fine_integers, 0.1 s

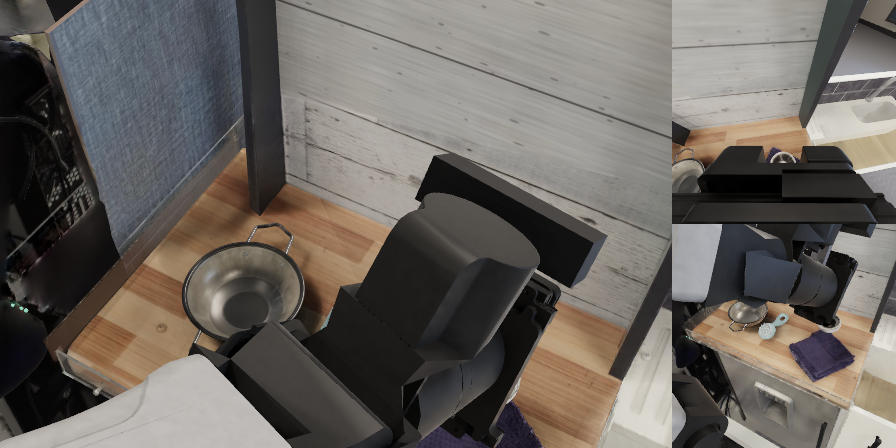R 282 -71 102, 81 -13 -57, -16 -99 1, 11. Camera -17 -132 604, 55 32 -77, 50 -87 0
28186,-7113,10152,27098,-2049,14098,1097

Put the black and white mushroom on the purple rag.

27322,-6929,8077,27677,-1912,13460,0
